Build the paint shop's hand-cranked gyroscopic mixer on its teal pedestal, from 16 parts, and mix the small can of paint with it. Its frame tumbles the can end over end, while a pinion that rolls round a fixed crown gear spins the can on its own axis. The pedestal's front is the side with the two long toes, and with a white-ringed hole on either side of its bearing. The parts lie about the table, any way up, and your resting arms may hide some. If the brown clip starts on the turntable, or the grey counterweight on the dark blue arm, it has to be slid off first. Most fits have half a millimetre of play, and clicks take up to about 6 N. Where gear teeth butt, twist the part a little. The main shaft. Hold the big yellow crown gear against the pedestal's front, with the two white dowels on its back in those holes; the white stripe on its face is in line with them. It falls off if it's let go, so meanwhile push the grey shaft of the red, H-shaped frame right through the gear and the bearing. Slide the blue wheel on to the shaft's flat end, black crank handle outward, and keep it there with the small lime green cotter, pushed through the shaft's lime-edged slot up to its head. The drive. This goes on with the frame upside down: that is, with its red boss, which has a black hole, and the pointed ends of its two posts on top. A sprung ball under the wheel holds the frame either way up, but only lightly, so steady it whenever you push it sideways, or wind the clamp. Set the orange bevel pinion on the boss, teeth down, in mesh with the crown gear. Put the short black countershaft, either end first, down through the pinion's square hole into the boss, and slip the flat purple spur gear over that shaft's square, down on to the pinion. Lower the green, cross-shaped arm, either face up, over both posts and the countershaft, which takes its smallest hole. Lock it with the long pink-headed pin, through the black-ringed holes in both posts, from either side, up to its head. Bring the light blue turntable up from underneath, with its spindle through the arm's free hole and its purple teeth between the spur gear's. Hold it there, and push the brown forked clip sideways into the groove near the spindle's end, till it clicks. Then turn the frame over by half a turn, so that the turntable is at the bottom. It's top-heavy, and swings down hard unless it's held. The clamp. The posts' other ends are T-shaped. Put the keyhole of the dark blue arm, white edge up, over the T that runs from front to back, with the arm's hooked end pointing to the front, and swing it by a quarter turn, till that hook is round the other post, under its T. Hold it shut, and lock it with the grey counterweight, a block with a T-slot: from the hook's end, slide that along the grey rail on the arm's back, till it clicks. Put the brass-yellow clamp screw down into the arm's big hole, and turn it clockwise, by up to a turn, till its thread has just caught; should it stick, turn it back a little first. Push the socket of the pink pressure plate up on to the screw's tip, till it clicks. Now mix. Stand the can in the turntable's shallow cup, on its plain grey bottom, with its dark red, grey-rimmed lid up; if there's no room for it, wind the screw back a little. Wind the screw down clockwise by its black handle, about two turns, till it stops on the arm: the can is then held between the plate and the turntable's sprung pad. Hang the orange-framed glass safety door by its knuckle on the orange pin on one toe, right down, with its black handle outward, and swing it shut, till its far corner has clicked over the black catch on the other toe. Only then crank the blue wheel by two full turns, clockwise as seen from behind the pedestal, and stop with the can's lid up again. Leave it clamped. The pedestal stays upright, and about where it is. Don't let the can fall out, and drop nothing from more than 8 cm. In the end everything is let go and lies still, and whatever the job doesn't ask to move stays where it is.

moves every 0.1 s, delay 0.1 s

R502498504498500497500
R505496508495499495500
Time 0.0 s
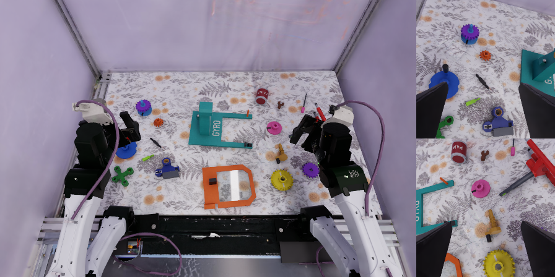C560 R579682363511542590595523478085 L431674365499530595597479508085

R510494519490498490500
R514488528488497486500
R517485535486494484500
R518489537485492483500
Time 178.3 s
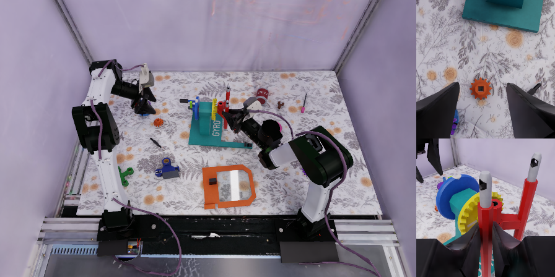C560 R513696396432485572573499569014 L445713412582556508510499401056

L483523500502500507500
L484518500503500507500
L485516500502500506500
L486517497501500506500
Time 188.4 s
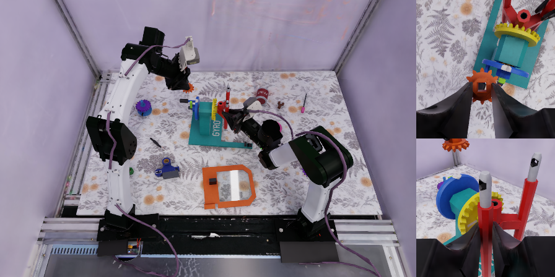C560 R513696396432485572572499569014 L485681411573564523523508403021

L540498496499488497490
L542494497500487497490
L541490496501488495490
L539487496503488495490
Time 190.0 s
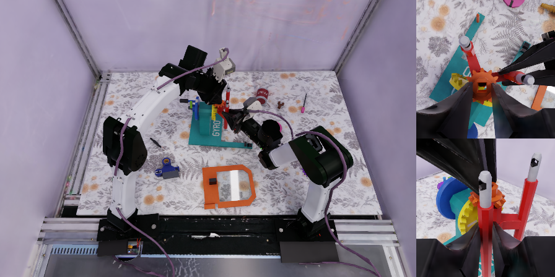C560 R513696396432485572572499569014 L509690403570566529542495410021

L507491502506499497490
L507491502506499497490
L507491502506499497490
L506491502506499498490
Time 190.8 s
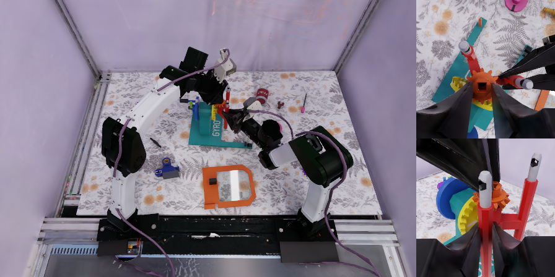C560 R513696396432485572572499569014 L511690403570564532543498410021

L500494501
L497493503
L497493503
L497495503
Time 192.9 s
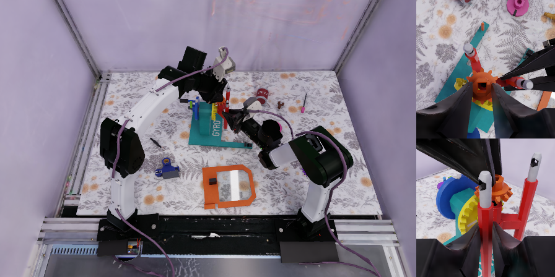C560 R513696396432485572572499569014 L510688404571562534544499410022

hold
hold
L502500499
L502501499
L503502499500501499490
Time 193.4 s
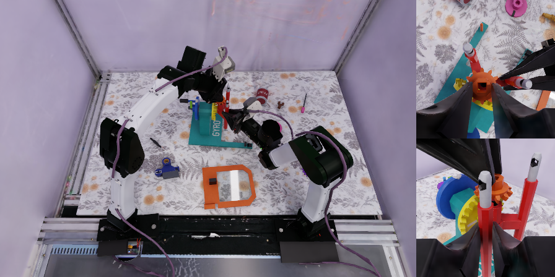C560 R513696396432485572572499569014 L510687404572561533543498410022

L503503498
L503504498
L502504499
L502504499
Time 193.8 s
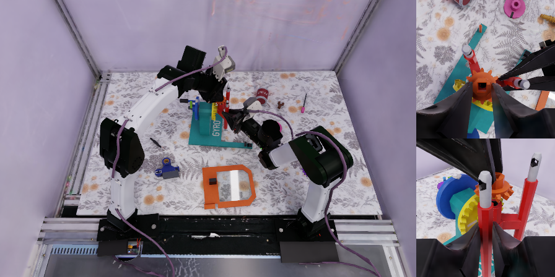C560 R513696396432485572572499569014 L511687404573561532542497409022

L502504499
L502504499
L502504499
L502504499
L501503499
hold
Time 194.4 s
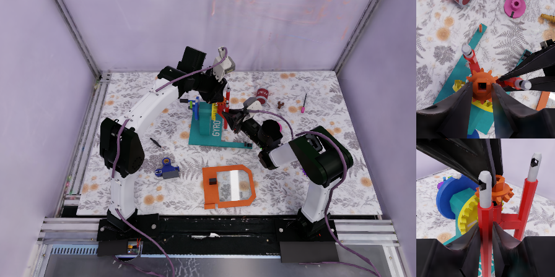C560 R513696396432485572572499569014 L511688404573561532542497409022

hold
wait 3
L500501499
L501502499
L501503498
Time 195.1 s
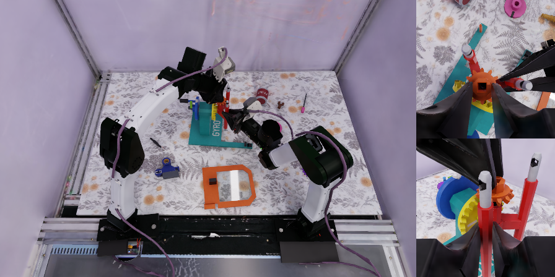C560 R513696396432485572572499569014 L511689404573561532542497409022

L502501498
L502500499
L502499499
L502499499
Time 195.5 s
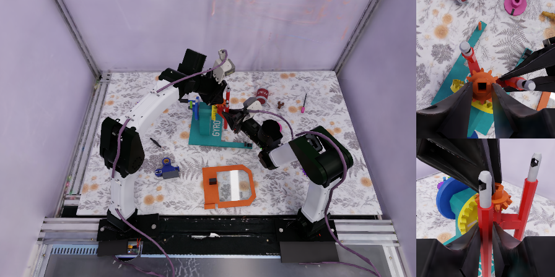C560 R513696396432485572572499569014 L511690404572561532542497410022

L501500499
L501499498
L501498499
L501499498
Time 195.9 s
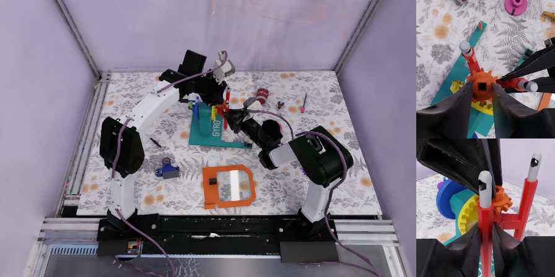C560 R513696396432485572572499569014 L511691404573561532543497410022

L501501498
L501502498
L501502498
L501502498
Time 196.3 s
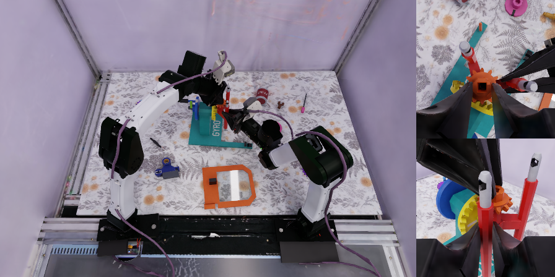C560 R513696396432485572572499569014 L511691404573560533543497410022

L501502498
L501502498
L501503498
L501502498
L501502498
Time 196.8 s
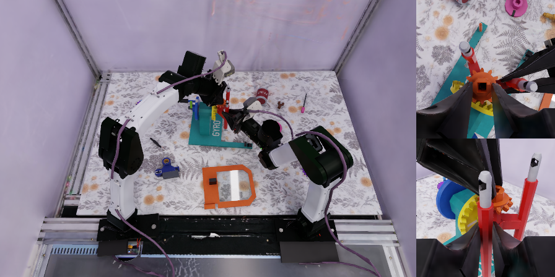C560 R513696396432485572572499569014 L511691404573560533543498410022

L500502498
L500502498
L499502498
L499502498
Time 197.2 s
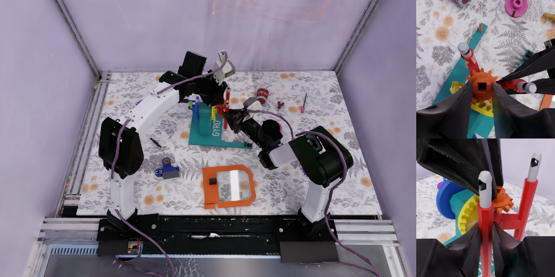C560 R513696396432485572572499569014 L511691403573560533543498410022

L499502498
L499502498
L499502498
L499501499
L500500500500500500490
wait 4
L500500500500500499514
L500500500500500500514
L500500500500500500513
L501496502
L501495502
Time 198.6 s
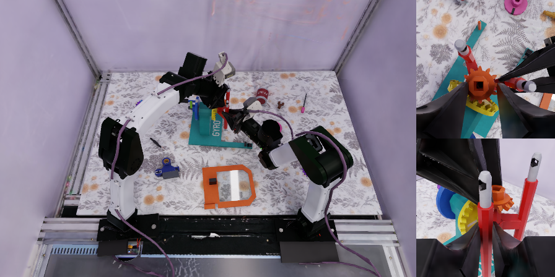C560 R513696396432485572572499569014 L511692403572561533543498410034

L501495502
L501495502
L498491502
L495487501
L490478499
L485469497
L483463496
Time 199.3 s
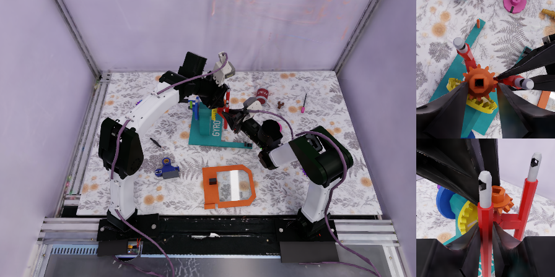C560 R513696396432485572572499569014 L510691402572562531543496410034

L481459495503500498500
L484467498503501498500
L488478500502501498500
L493489501
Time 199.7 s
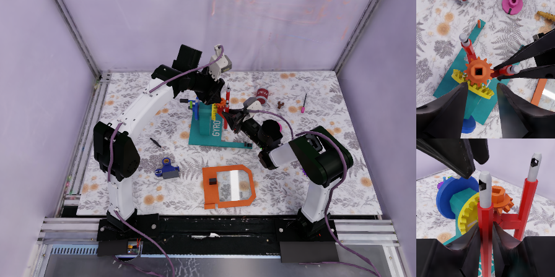C560 R513696396432485572572499569014 L507682400572561533544498410034

L495495501
L495494502
L496493503502501498500
L496493503
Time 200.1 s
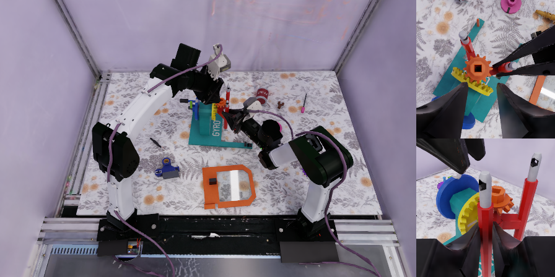C560 R513696396432485572572499569014 L506682400572561532543497410034

L497493503
L499494501
L501494500
L501495500
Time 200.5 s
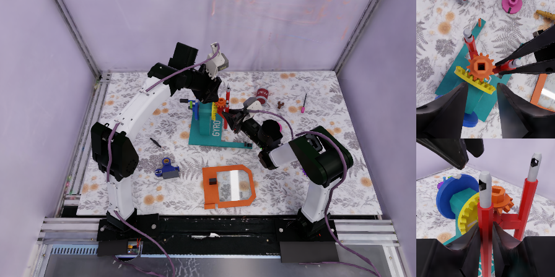C560 R513696396432485572572499569014 L505681400573561532543497410034

L501497501
L501499502
L502501502
L501501502
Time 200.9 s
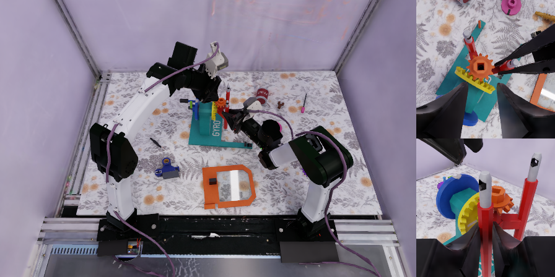C560 R513696396432485572572499569014 L505680400573560533543497410034

L501501502
L501502501
L501502501
L501502501
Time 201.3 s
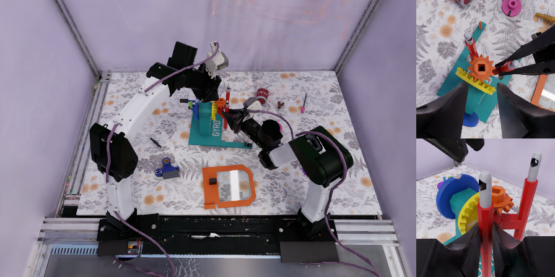C560 R513696396432485572572499569014 L505680401573559533543498410034

L501503500
L501503500
R500500501500500500514 L500503500
R500500501500500500514 L500503500
R500500501500500500513 L500503500
R504498506501504500500 L500503500
R505498507501505500500 L500503500
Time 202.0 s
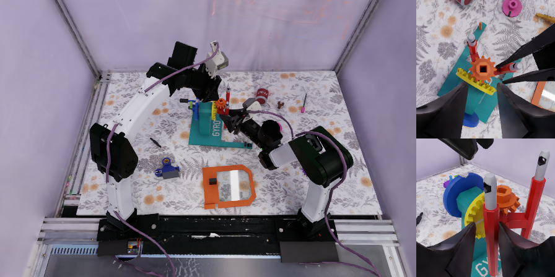C560 R511696394429486569570500572028 L505680401573559533543498410034

R505498507501505500500 L500503500
R505498507501505500500 L500503500
R509497504501504500500 L500503500
R514497501501504500500 L500502500
R519495495501504500500 L500502500
R523494491501504500500 L500502500
R523494490501504500500 L500502501
R520495494501503500500 L500502501
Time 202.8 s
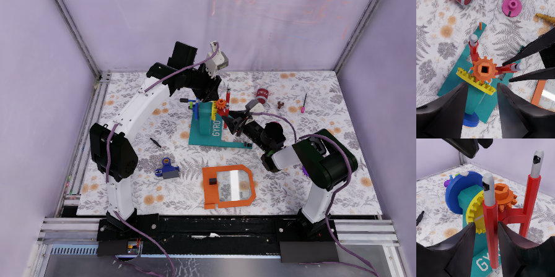C560 R514695391429486569570500571028 L505680401573559533543498410034

R518497497501504500500 L500502501
R518497500501505499500 L500502500
R521498504501507499500 L500502500
R525499509501510499500 L500502500
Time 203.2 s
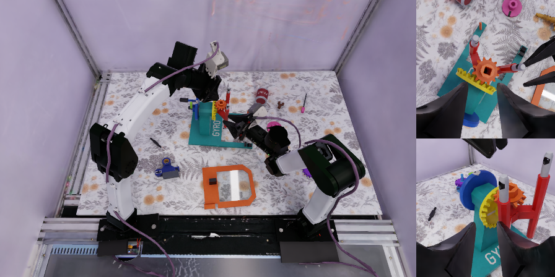C560 R514693385425485564565500576028 L505680401573559533543498410034

R527501511500512499500 L499502501
R528503514499513499500 L499502501
R527503517499514499500
R526504520499514499500
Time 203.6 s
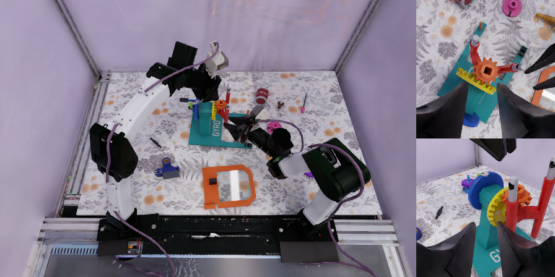C560 R514692382423484562563499578028 L505680401573559533543498410034

R525507521499514499500 L500502500
R525508522498514499500
R524508521498514499500
R524507522499514499500
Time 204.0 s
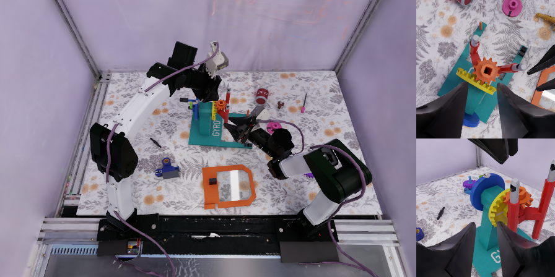C560 R515691382423484562563499578028 L505680401573559533543498410034

R523507521499514499500
R518506517499512499500
R512506513499509499500
R507505508499506499500
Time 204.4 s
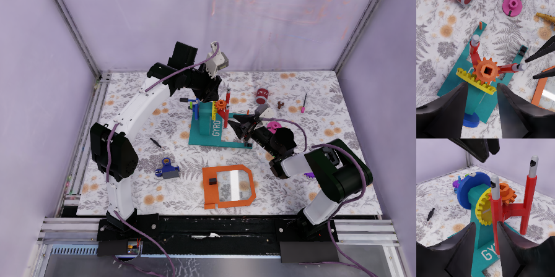C560 R519692385428484567568500573028 L505681401573560533543498410034

R504505506499504499500
R502504503
R501503501
hold
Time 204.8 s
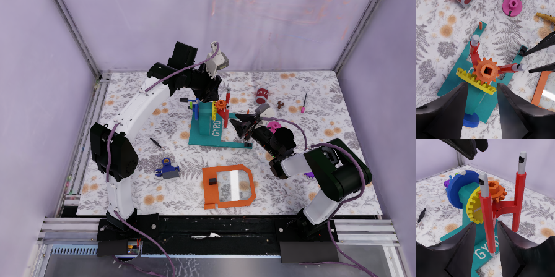C560 R521693387431485571572500570028 L505681401573560533543498410034

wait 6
L495503500497497501500
L489507500495494501500
L478512499490488502500
L468516498486483502500
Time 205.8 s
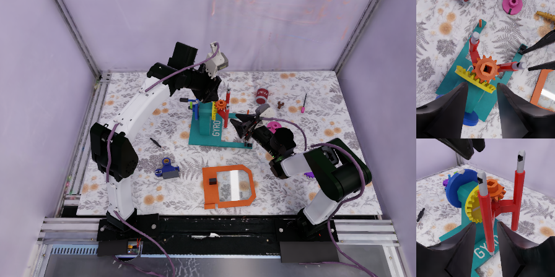C560 R521693387431485571572500569028 L504681401572561533545496411034

L459520495483479503500
L456518492482477503500
L457511488483476502500
L458503486485476501500
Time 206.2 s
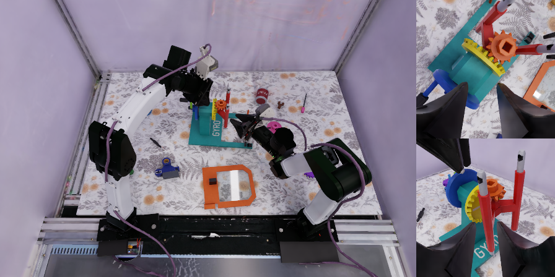C560 R521693387431485571572500569028 L494691400562571534562483423034

L458501484486475501500
L458501483486475501500
L458505482485475501522
L459507481485475501522
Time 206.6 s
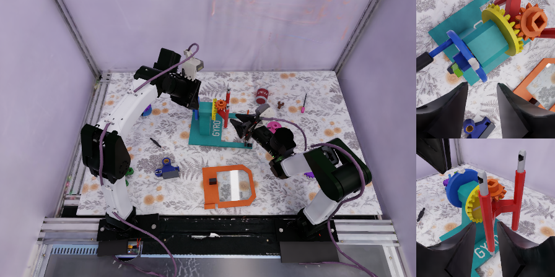C560 R521693387431485571572500570028 L483693397552577537577475442040

L459508480485474502516
L460507479486474502500
L461506478486474502500
L461506478487474502500
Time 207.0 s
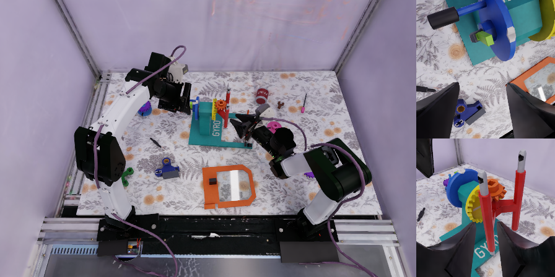C560 R521693387431485571572500570028 L473697393542584536589470465056

L464510483487473503500
L466515487487473503500
L469519493487473503500
L470523496487473503500
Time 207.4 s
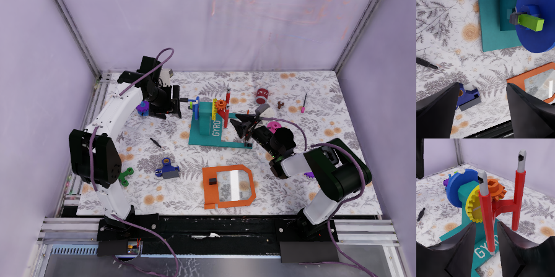C560 R521693387431485571572500570028 L464701391531589534595470491056

L470526498487472504500
L470532498485472504500
L470537496484472505500
L469537495484472505500
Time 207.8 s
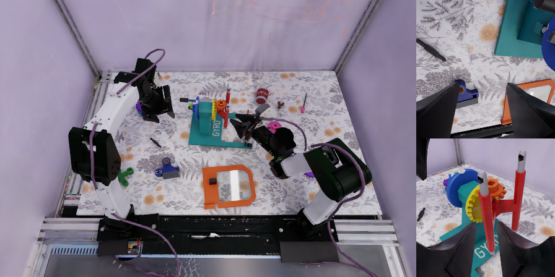C560 R521693387431485571572500570028 L457706392521592532595472517056

L468536493485472505500
L468534493486472506500
L468533492486472506500
L470531491487474506500
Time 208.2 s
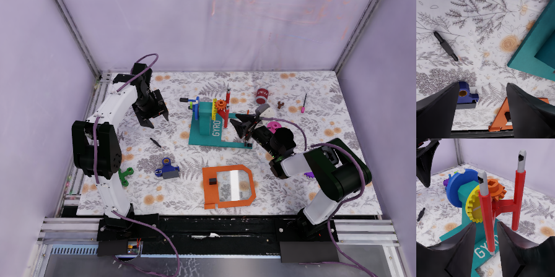C560 R521693387431485571572500570028 L450715393511596525588479543056

L475526490489479505500
L478522489490482505500
L481519489491484505500
L482518488492486505500
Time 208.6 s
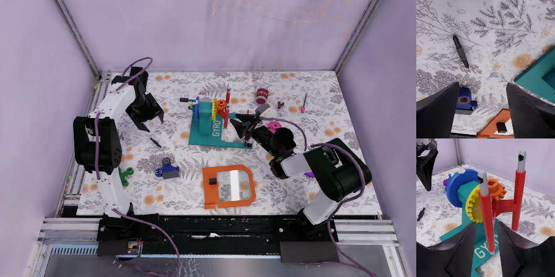C560 R521693387431485571572500570028 L445720394504598520580485559056

L483518488492487505500
L483516487492489504500
L486514488493491504500
L486514488493491504500
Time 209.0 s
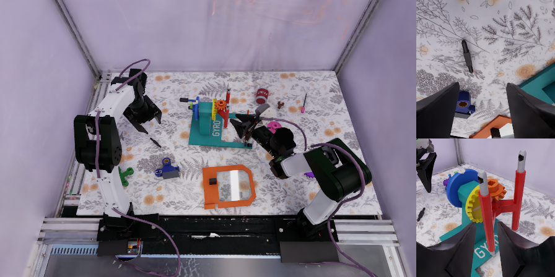C560 R521693387431485571572500570028 L442722394500598517574488566056

L486514487493491504500
L486515487492491504500
L487514486493493503500
L489512487493495503500
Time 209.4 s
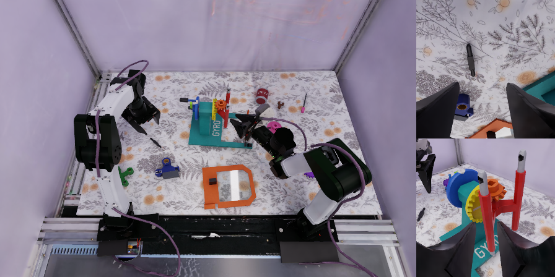C560 R521693387431485571572500570028 L440724394498599515570490570056

L492509487494496503500
L493507488495497503500
L493507488495497503500
L493507488495498502500
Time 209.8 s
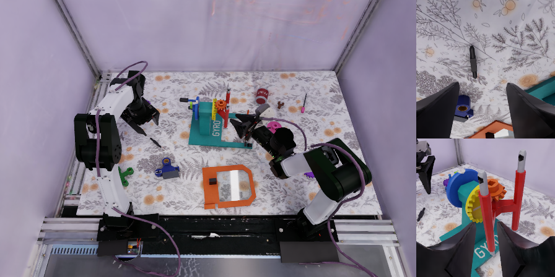C560 R521693387431485571572500570028 L440725393497599515569491571056

L494507489495498502500
L495505492496499501500
L497503496
L499501498
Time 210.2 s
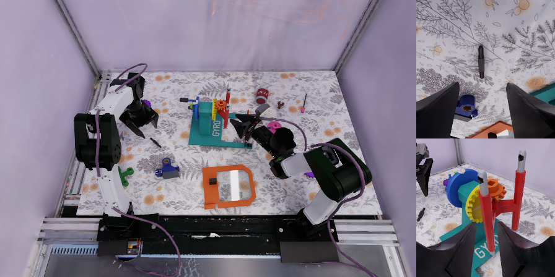C560 R521693387431485571572500570028 L438726391496599511568495573056

hold
hold
hold
L502507500500500501484
L504514499500500501484
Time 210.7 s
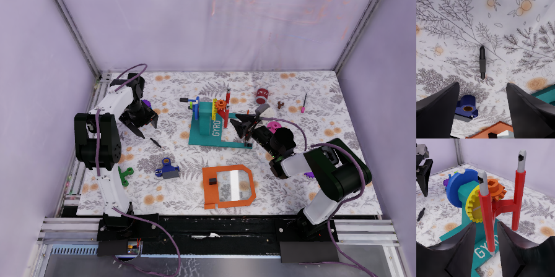C560 R521693387431485571572500570028 L438727391495599510568496573052

L506523498499500502488
L507525500
L508523504502501502500
L508514506503501502500
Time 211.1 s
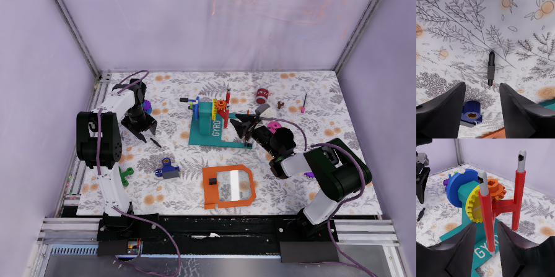C560 R521693387431485571572500570028 L437734387493600505567501574040

L509510508504502501500
L508509508504501501500
L508510506503501501500
L508511505
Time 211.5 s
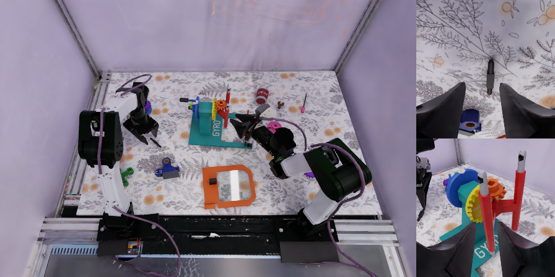C560 R521693387431485571572500570028 L438737388492600506567501574040

L508509505503502500500
L508508505503502500500
L508508505503502500500
L508506505503502500500
